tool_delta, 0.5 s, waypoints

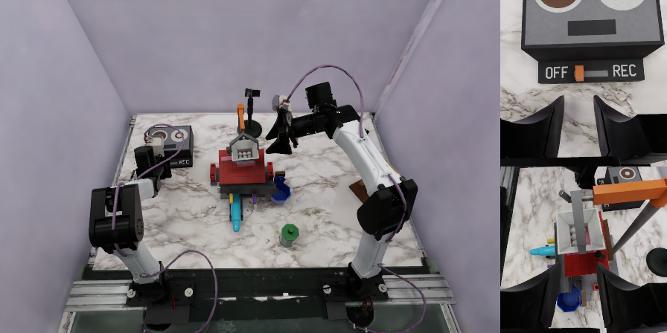R 70 661 534, -92 39 2, 2 0 100, 46. L -324 893 595, -7 55 83, 100 1 8, 38. Camera 954, 1 83 56, 100 -2 0

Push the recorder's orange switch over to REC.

R500500500500500500501 L522499501500506499499
